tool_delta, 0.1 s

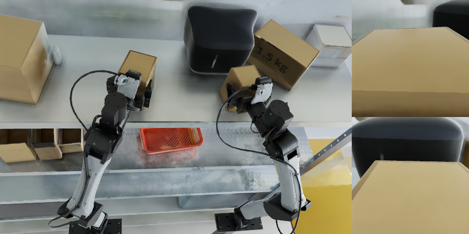R 336 746 610, -32 4 95, 95 -2 32, 98. L -14 743 588, 26 4 96, 97 1 -26, 88. Camera 1647, 13 84 52, 99 -15 0

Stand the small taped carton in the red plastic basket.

R507504497498502501481 L507498500501503500459
